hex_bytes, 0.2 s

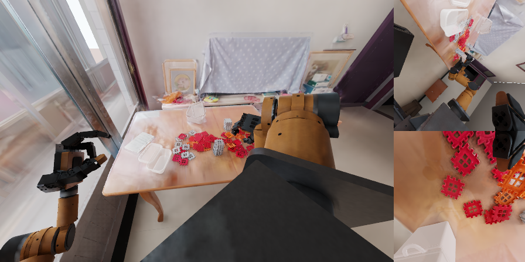R 311 631 651, 0 99 13, 40 12 -91, 50, tips -93 -73 149, -110 -131 149, -80 -143 149, -38 -90 42, -19 -109 35. L -334 357 302, 97 -2 26, -26 -10 96, 69, tips -93 70 152, -117 143 154, -92 160 151, -37 91 42, -18 109 35. Base. Head -38 42. Camera 685, 0 66 75, 100 0 0

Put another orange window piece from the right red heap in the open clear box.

7AA7E5785800800800ACB8008008008008008008008008008008008008008008008008008008008008008CA800800800800800800800800800800800800800800800800800800800800
